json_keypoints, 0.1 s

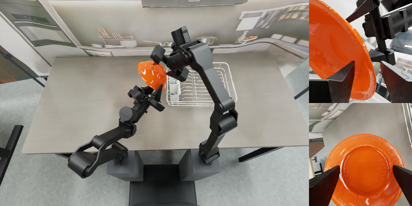R 335 5 330, 37 55 -75, -21 -74 -64, 73. L 265 20 300, 68 -62 39, -73 -57 37, 37. Camera -163 26 909, 48 2 -88, -1 -100 -2
{"right": {"points": [290.3, -60.0, 419.6, 345.0, 39.5, 359.4, 325.3, -28.7, 299.9]}, "left": {"points": [183.2, 94.5, 252.5, 243.6, 4.0, 310.5, 285.4, 36.2, 289.2]}}

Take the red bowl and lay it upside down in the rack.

{"right": {"points": [290.3, -60.0, 419.6, 340.7, 24.7, 346.4, 329.5, -13.9, 312.8]}, "left": {"points": [169.9, 106.9, 243.2, 230.8, 16.6, 301.0, 272.5, 49.0, 279.6]}}
